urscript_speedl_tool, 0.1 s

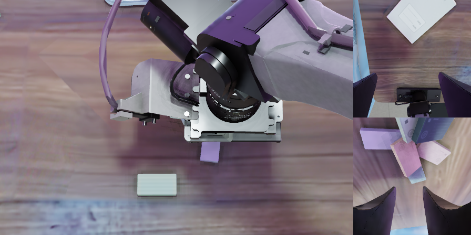R 106 666 241, 5 99 11, 2 -11 99, 38. L -385 401 277, -1 89 45, 100 0 3, 87. Camera 708, 1 94 34, 100 -1 0

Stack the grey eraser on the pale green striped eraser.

speedl(in_tool([-0.043, 0.020, 0.026, 0.28, 0.06, -0.53]), a=5) # right
rq_move(145) # right
speedl(in_tool([0.000, 0.000, 0.000, 0.00, 0.00, 0.00]), a=5) # left
rq_move(0) # left
